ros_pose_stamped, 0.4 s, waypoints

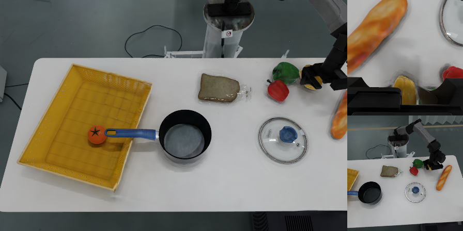R 421 251 22, 25 -2 -97, 11 -99 5, 73. Camera 904 -319 853, -40 3 -91, 6 100 0
pose: {position: {x: 0.4212, y: 0.2511, z: 0.0217}, orientation: {x: 0.990, y: 0.059, z: 0.125, w: 0.019}}
gripper: {position: 0.0734}

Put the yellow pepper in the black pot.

pose: {position: {x: 0.4212, y: 0.2511, z: 0.0488}, orientation: {x: 0.988, y: 0.058, z: 0.140, w: 0.013}}
gripper: {position: 0.0201}
